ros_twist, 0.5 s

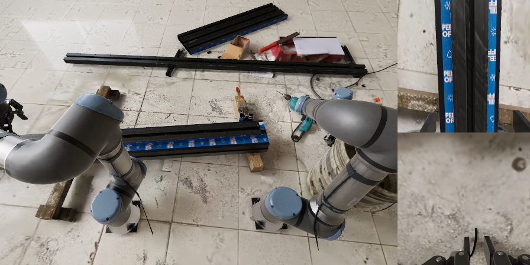R 341 -720 20, -28 -22 -93, 61 -79 0, 20. L 295 702 300, 0 0 -100, 100 6 0, 88. Camera -184 -25 1021, 52 0 -85, -2 -100 -2

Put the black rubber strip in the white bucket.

right_twist: {linear: {x: 0.001, y: -0.001, z: 0.000}, angular: {x: 0.00, y: 0.00, z: 0.00}}
right_gripper: {position: 0.020}
left_twist: {linear: {x: 0.000, y: 0.000, z: 0.000}, angular: {x: 0.00, y: 0.00, z: 0.00}}
left_gripper: {position: 0.088}
